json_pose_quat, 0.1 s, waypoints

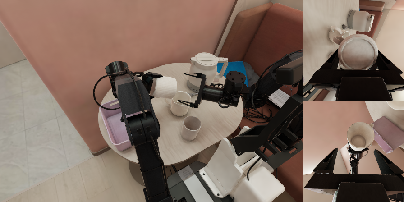R 310 45 218, 79 60 -13, -46 45 -76, 100. L 383 130 205, 14 -89 -43, 18 -41 90, 89. Camera -39 373 682, 58 -29 -76, -46 -89 -1
{"right": {"position": [0.310, 0.045, 0.218], "rotation": [0.655, -0.519, 0.544, -0.077], "gripper": 0.100}, "left": {"position": [0.383, 0.130, 0.205], "rotation": [0.533, 0.838, 0.112, 0.011], "gripper": 0.089}}

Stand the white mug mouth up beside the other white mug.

{"right": {"position": [0.310, 0.045, 0.216], "rotation": [0.650, -0.525, 0.544, -0.081], "gripper": 0.101}, "left": {"position": [0.382, 0.129, 0.211], "rotation": [0.534, 0.839, 0.103, 0.021], "gripper": 0.048}}
